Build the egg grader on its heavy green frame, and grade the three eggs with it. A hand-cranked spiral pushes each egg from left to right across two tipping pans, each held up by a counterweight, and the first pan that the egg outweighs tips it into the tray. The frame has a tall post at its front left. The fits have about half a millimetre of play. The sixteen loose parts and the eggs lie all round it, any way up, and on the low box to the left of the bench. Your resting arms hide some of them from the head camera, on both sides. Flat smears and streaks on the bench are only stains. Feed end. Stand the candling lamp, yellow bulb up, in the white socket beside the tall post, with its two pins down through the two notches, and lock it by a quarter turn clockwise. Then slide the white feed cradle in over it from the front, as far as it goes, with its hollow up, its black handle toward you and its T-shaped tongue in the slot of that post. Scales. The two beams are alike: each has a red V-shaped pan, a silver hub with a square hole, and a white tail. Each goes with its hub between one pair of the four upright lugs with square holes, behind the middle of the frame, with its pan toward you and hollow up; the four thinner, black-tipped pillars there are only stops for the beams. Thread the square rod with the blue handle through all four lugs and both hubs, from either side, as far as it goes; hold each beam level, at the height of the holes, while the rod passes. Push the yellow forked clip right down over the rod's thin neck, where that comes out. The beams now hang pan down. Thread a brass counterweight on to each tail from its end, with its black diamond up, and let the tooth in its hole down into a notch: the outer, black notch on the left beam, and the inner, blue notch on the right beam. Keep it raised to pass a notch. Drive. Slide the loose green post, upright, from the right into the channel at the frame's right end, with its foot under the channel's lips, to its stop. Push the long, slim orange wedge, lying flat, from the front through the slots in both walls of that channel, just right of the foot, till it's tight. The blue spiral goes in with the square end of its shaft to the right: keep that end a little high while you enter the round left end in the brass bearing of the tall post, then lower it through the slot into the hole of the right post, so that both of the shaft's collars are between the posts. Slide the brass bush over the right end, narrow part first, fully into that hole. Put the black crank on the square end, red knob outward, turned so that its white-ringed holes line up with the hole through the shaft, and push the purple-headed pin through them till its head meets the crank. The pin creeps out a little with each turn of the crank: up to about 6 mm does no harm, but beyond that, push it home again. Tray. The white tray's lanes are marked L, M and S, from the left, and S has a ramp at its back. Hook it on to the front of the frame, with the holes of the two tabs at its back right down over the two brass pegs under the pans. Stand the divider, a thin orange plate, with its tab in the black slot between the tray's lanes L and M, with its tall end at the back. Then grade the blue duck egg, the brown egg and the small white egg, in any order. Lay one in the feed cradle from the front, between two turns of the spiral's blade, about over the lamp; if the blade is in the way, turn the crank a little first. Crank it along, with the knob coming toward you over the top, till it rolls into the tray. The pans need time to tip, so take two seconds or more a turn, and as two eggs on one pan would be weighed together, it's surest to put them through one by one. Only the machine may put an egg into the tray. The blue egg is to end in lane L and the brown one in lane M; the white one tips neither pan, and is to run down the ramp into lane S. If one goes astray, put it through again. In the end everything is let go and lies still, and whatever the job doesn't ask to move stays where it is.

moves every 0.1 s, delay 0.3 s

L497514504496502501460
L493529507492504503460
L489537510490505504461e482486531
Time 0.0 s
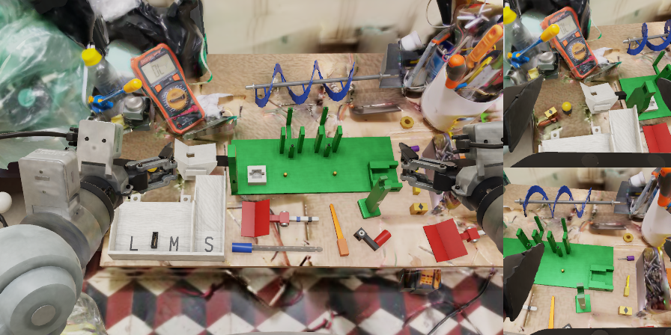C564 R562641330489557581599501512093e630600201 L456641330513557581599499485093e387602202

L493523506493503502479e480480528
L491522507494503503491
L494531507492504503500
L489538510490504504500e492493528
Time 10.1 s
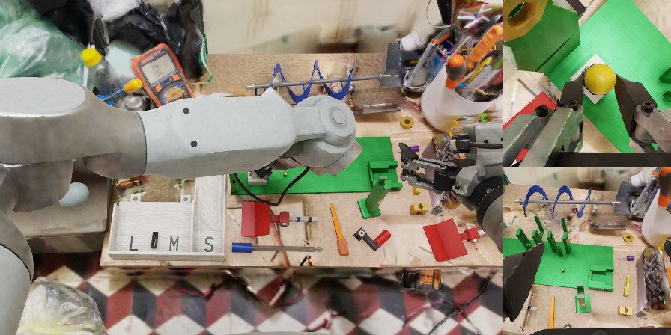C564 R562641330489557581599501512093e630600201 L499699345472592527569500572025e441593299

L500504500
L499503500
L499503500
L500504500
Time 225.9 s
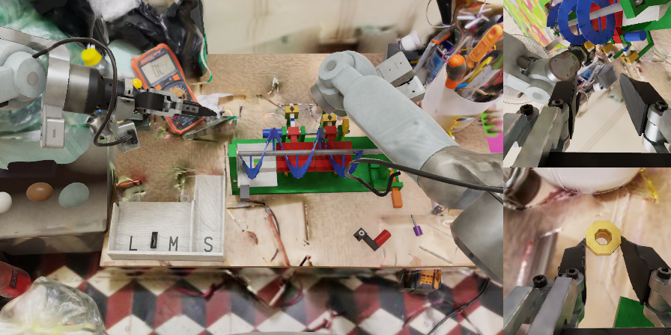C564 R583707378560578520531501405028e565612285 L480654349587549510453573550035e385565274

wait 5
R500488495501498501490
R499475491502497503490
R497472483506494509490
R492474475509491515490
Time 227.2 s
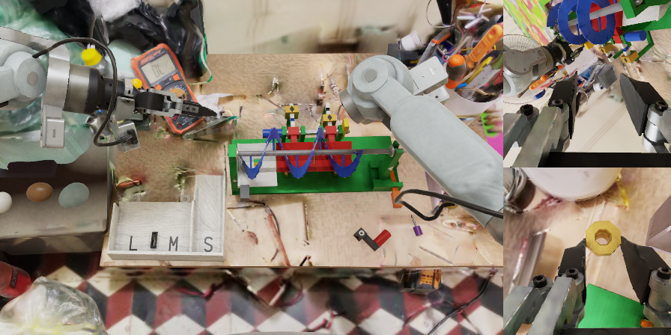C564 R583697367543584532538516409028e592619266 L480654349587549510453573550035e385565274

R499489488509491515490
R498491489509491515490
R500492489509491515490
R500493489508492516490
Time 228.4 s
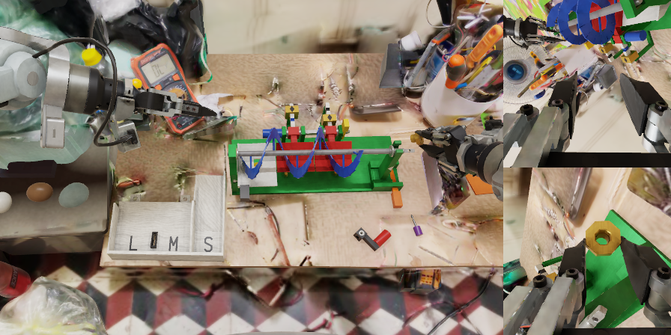C564 R577685355463566565535575444028e627608222 L480654349587549510453573550035e385565274

R505499489507493515490
R506498490507493515490
R504499490507493515490e500500514
R504499491508492515490e510486532
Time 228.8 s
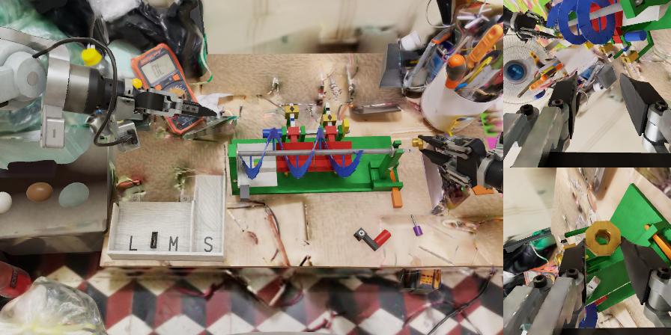C564 R577682351442547566523588458028e629606221 L480654349587549510453573550035e385565274

R504501490507491514490
R506504489506491513490
R505507493503495507490
R505508496e499495518
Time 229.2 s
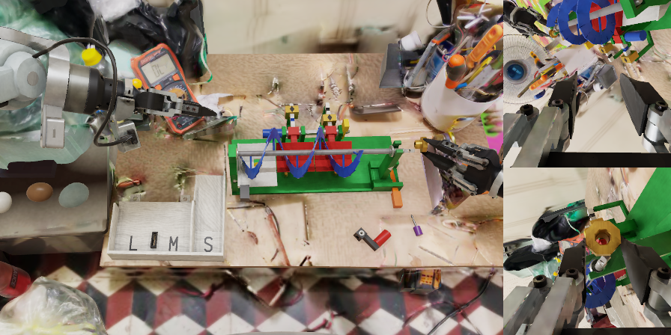C564 R576678347426522563504596472028e630604229 L480654349587549510453573550035e385565274

R503504499
hold
hold
hold
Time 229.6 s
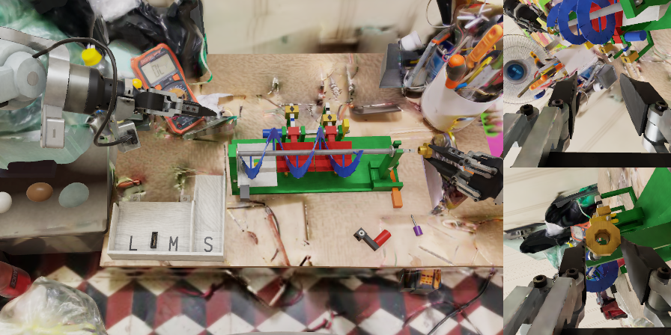C564 R578679345422516560499597474028e631599241 L480654349587549510453573550035e385565274

hold
R497500500
R494500499
R494500498
R496500498e502494506
R497500499e503492508
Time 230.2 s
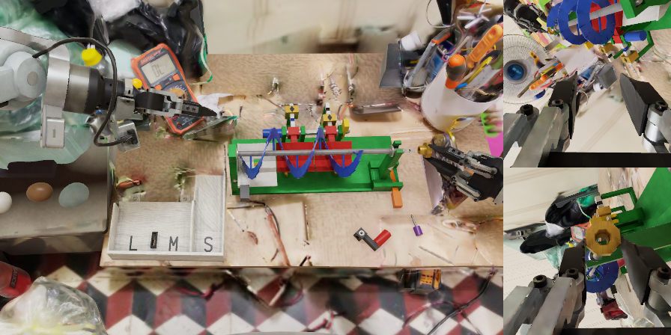C564 R577679346422515560499597474028e631599241 L480654349587549510453573550035e385565274

R496500499
R495500499
R496500500
R497500500
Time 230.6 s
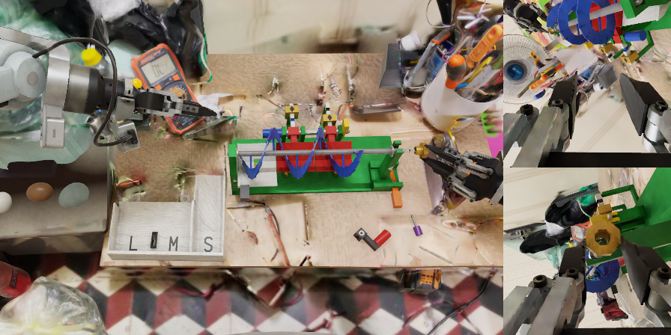C564 R575679345422516560499597474028e632597242 L480654349587549510453573550035e385565274

R496500500e501495508
R495501499e501494509
R492501498
R492500499
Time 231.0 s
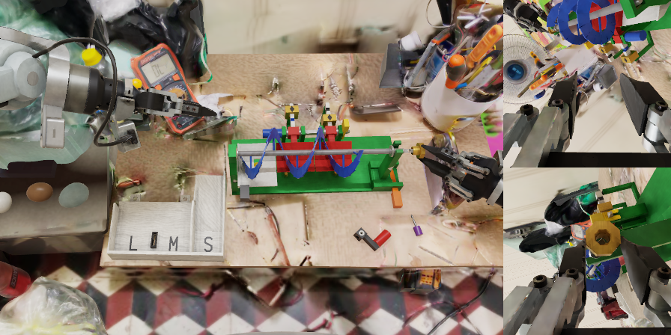C564 R574679345422515561499597474028e632597243 L480654349587549510453573550035e385565274

R493500499
R494500499
R493500500e500496506
R493500499e501495507
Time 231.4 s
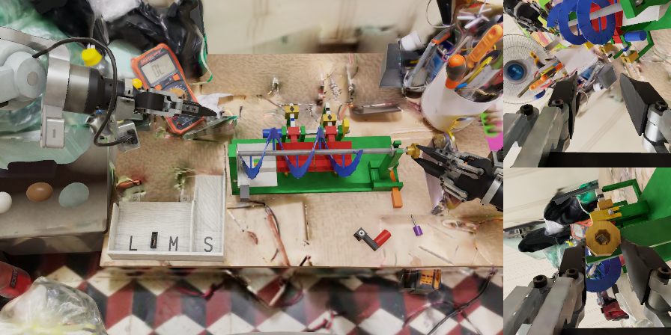C564 R571679345422515560499597474028e632595245 L480654349587549510453573550035e385565274

R495500499
hold
hold
hold
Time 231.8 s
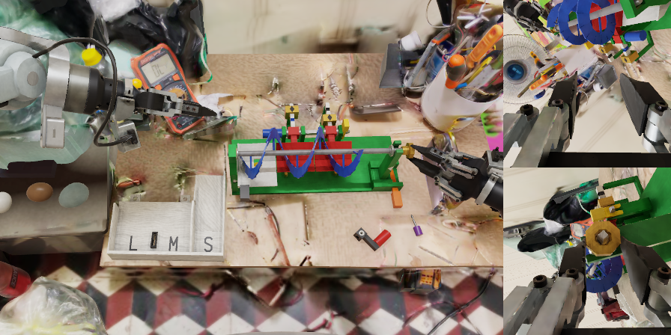C564 R569679345422515560499597474028e632594246 L480654349587549510453573550035e385565274

R499498500
R499496500
R498496500
R497498500
R496499500
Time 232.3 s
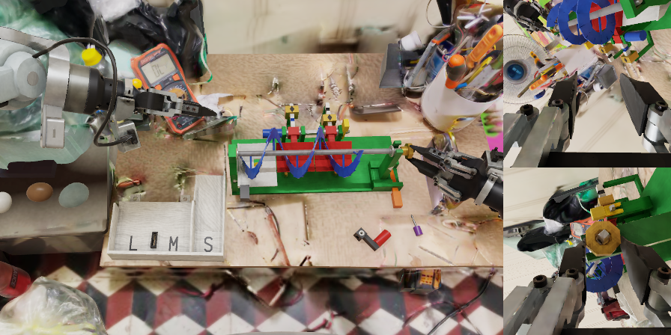C564 R569679345422516560499597474028e633594246 L480654349587549510453573550035e385565274

R496499500e500496507
R496499500e500495508
R496500499
R496500500
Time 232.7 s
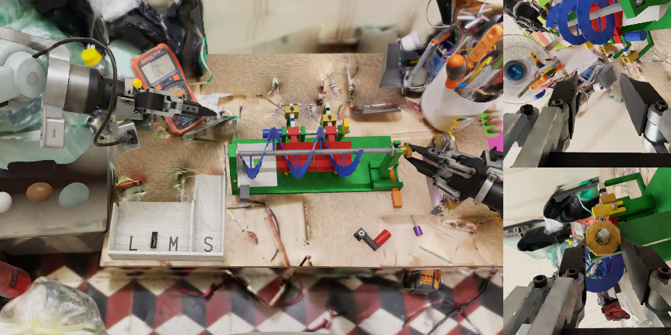C564 R568678345422515561499597474028e633593247 L480654349587549510453573550035e385565274

R495500500
R494500500
R494500499
R496499499
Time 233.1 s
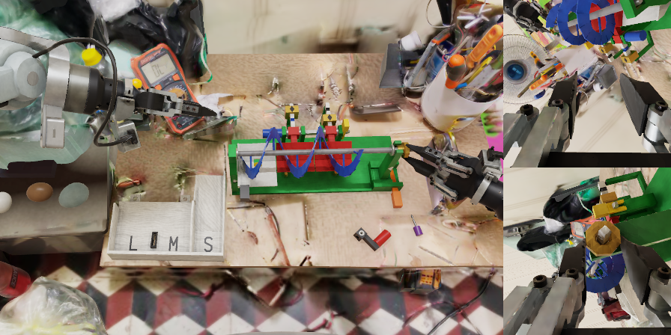C564 R567678345422516561499597474028e633592248 L480654349587549510453573550035e385565274

R497500500e500497505
R499500500e500497506
R500500500
hold
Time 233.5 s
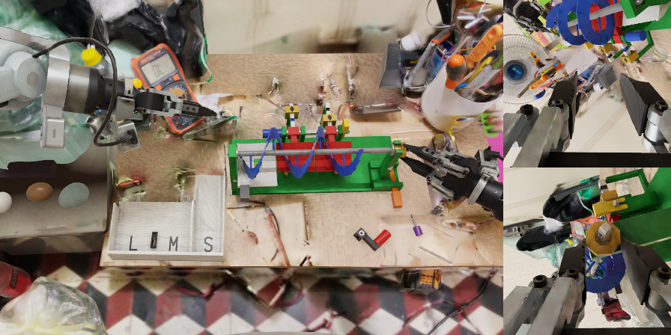C564 R566678345422516561499597474028e633592248 L480654349587549510453573550035e385565274

hold
hold
hold
R499500500500500501514
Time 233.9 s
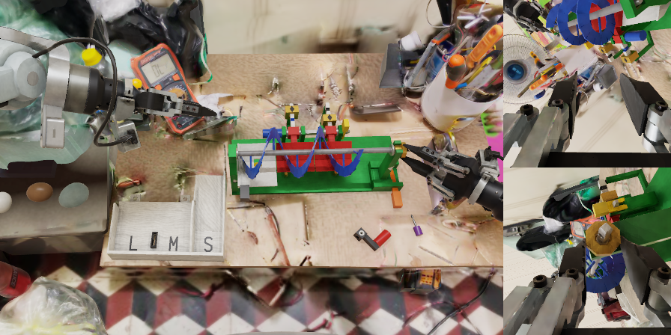C564 R566678345422516560499597474028e633591249 L480654349587549510453573550035e385565274

R500500500500500500510
R500500500499500500508
hold
hold
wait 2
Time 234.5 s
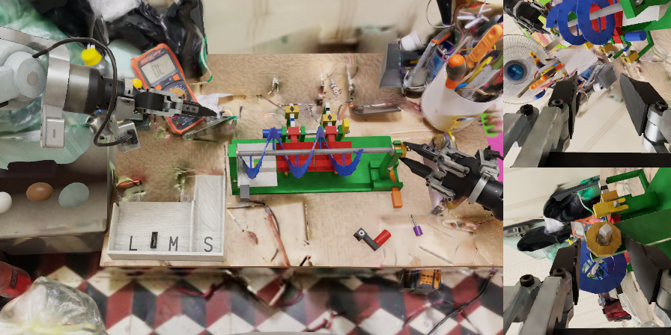C564 R566678345422516560499596474036e633591249 L480654349587549510453573550035e385565274

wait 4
R510498491
R521496482
R521493472500500499534
R512490467500500499534
R503491475500499500525
R495498477495499494508
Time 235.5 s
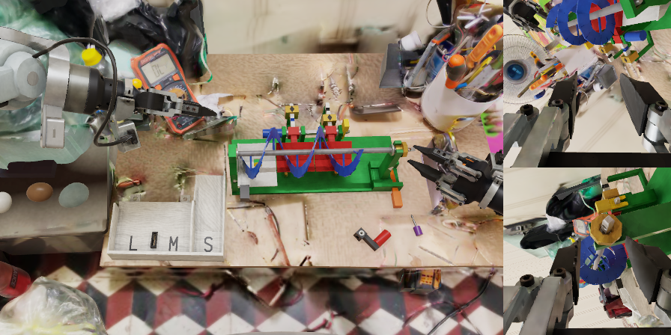C564 R572676340422516560499597474044e636587246 L480654349587549510453573550035e385565274

R491503476491500488500
R488503480490500487500
R485506486490500487500
R485507490490500486500
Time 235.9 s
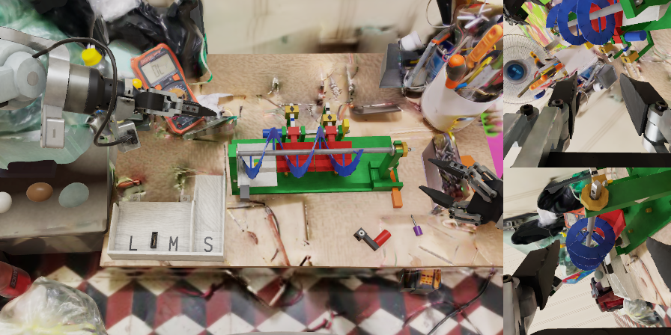C564 R572676330424528559509594467070e641579240 L480654349587549510453573550035e385565274

R486507490489500486500
R485507491489500487500
R485507492490500487500
R487508492490500486500
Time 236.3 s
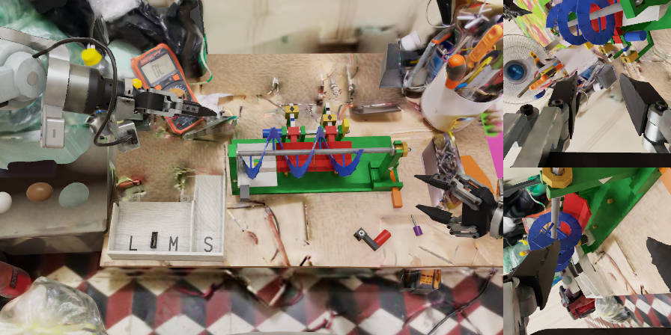C564 R568681324433553552528583452070e644570236 L480654349587549510453573550035e385565274

R487508492490500486500
R486507493490500486500
R484508493490499486500
R485508493490499486500
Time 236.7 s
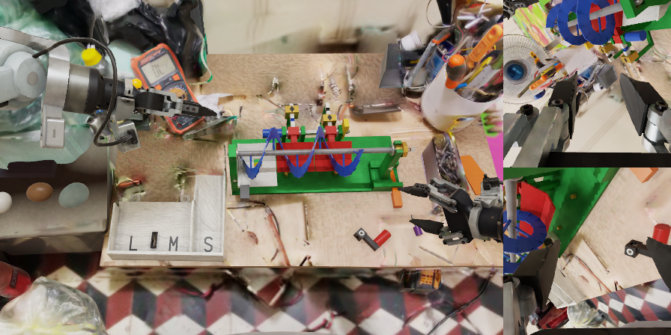C564 R564686320447573542544566439070e645569237 L480654349587549510453573550035e385565274

R486508493490500486500e490522517
R485509493490500487500e487526519
R485510493490500487500
R491506496494500492500
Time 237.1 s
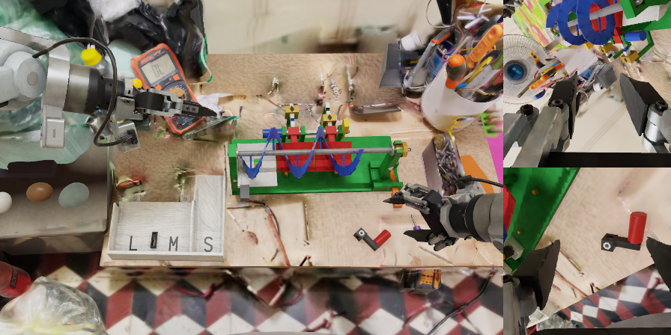C564 R560691316465589529556545430070e642573244 L480654349587549510453573550035e385565274

R492504500496500494500
R497508496494501491500
R492507497494500492500e485521515
R496504499497500495500e489518506
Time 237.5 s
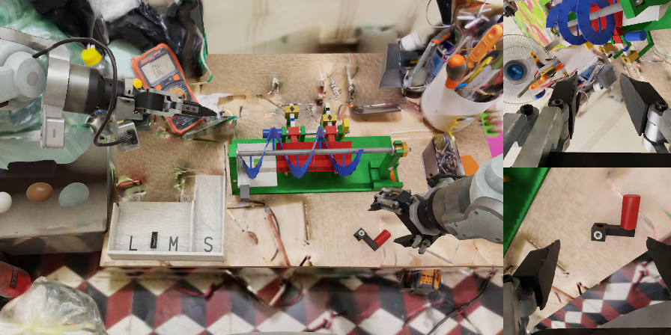C564 R556694313478596518561528426070e637581251 L480654349587549510453573550035e385565274

R497505499497501495500
R498506497496501494500
R494505498496500494500
R497505498496500494500
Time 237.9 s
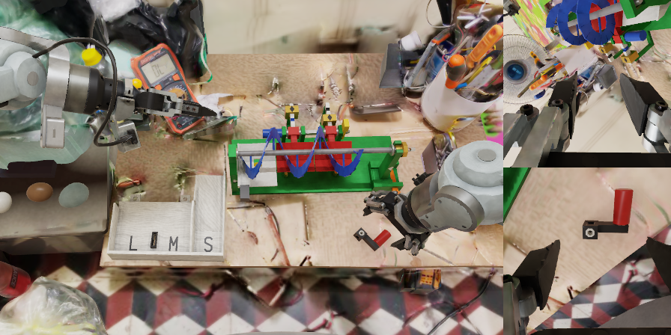C564 R554696311487599511564517425070e632587256 L480654349587549510453573550035e385565274

R497504500497500496500e490513504
R500502502e496510498
hold
hold
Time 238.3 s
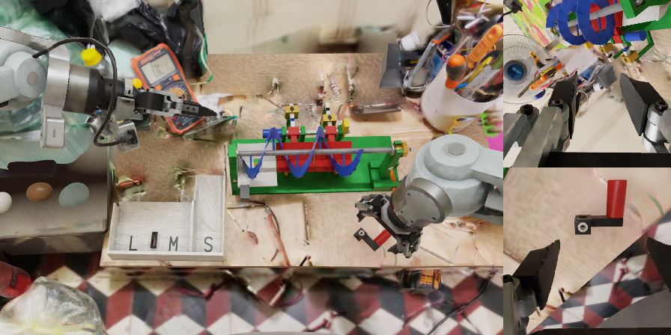C564 R552697310494600506565509424070e629590261 L480654349587549510453573550035e385565274

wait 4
R500509500
R499516501
R499514499
R500512499
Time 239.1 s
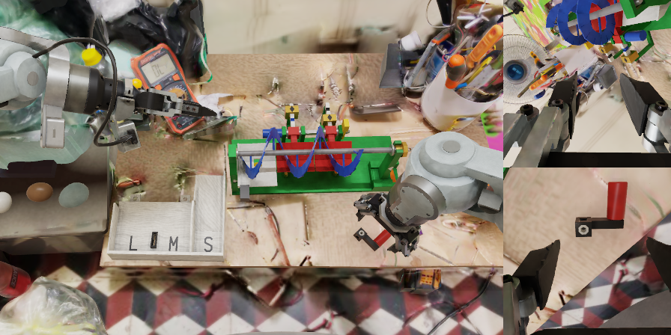C564 R552698311495600506564508424070e627593260 L480654349587549510453573550035e385565274

R500511500e497509494
R500511499e497510494
R499508499
R500506501
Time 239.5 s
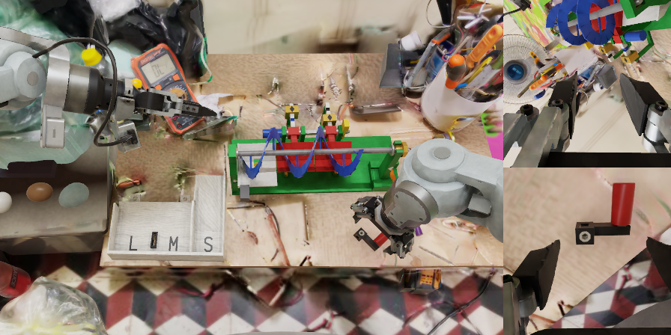C564 R552704311495600506565508424070e626595260 L480654349587549510453573550035e385565274

R500506501
R500508501
R499508500
R500505499500499501460
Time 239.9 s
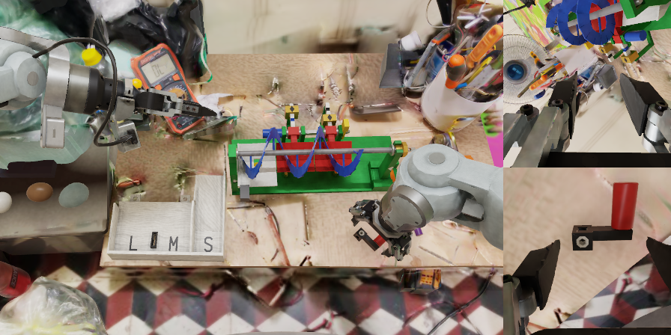C564 R552706311495600506564507424070e625597259 L480654349587549510453573550035e385565274

R500502499500499501460
R501501499500500500460e500504496
R501501499500500500460e499504497
R500501499500500500460
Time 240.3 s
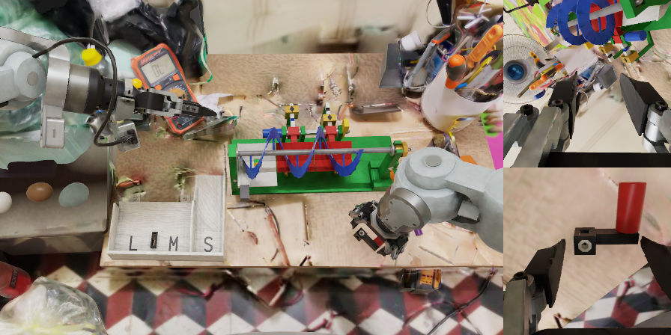C564 R551708311494600506565508425050e624598259 L480654349587549510453573550035e385565274

R500501499500500500460
hold
hold
hold
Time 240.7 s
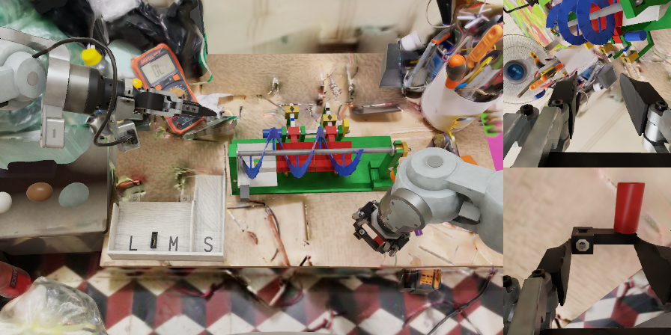C564 R552708312494600506565508424050e625598258 L480654349587549510453573550035e385565274

R501487499500502500490
R501474499501503500490
R509463512505509502490
R518461524508514504490
R527461530509516503490
R527462529509516503490e516489477
R524464527508515504490e513493478
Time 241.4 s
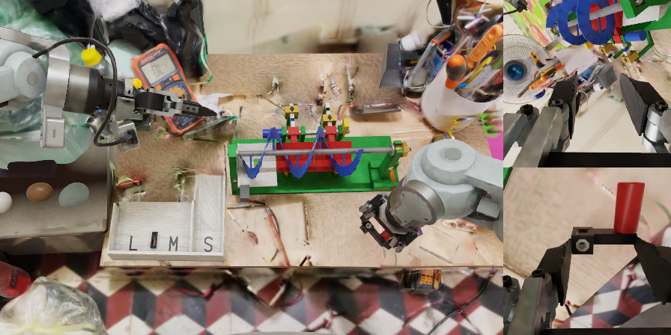C564 R554699314494599510557512419050e628595256 L480654349587549510453573550035e385565274

R524467525507514503490
R521471523507513503490
R519473521507512503490
R518478519506511502490e503502486
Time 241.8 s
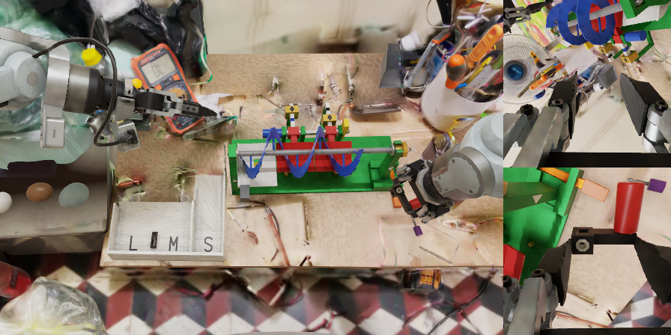C564 R567683326493597524535525410050e635590247 L480654349587549510453573550035e385565274

R517481520506511502490e500508487
R512493519506512503490
R509501518506511503490
R504504509503507502490
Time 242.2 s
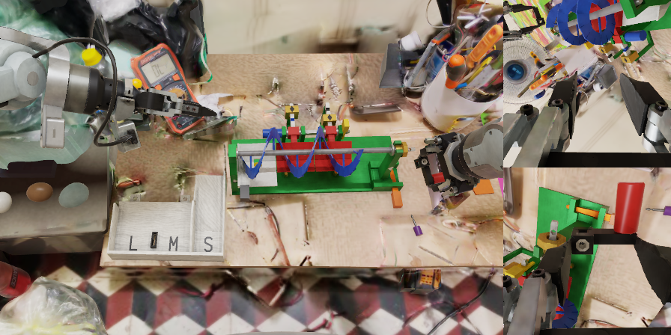C564 R574674334495594534519534408050e637588243 L480654349587549510453573550035e385565274

R502507505501505501490e491520493
R500509506502504501490e488524492
R498511503501504502490
R500507503
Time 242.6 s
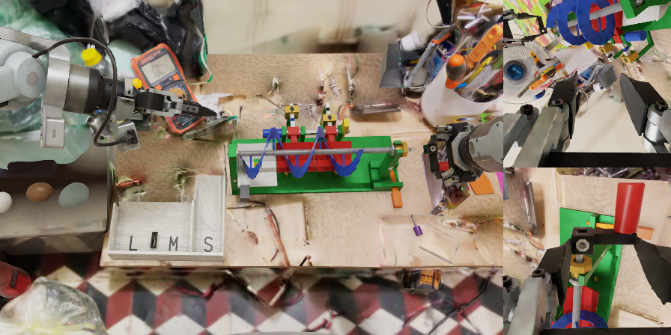C564 R577674340498592540508540409050e635592240 L480654349587549510453573550035e385565274

R500504504501502500490
R501505504502502500490e492515494
R500507503502502501490e490517492
R499508502501503501490
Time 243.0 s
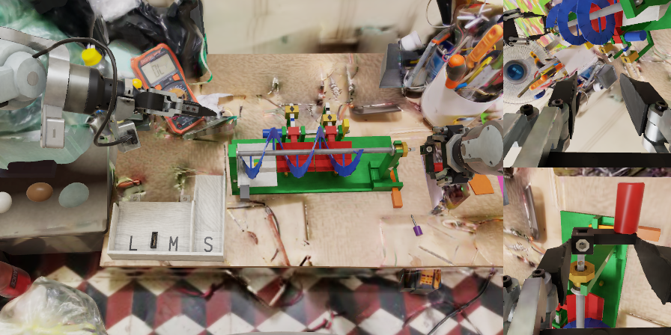C564 R577678341498591541504541409050e632598238 L480654349587549510453573550035e385565274

R500504503
R499501502
hold
hold
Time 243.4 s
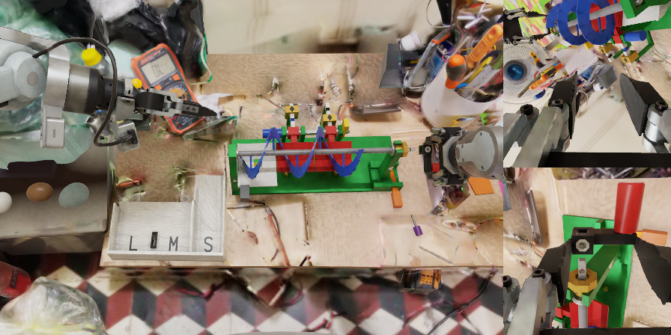C564 R576680342499590543501543410050e630602237 L480654349587549510453573550035e385565274

hold
R497500501
R494499501500499501490
R495499500
R496500500
R495499500e493510496
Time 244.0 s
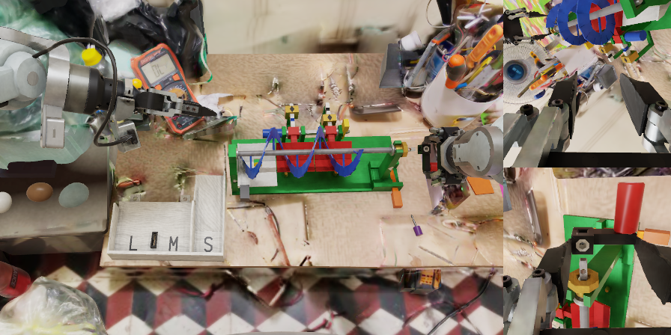C564 R575681342498590543501543410050e629603237 L480654349587549510453573550035e385565274

R495499500e492512495
R495500499
R497500499
R496500500
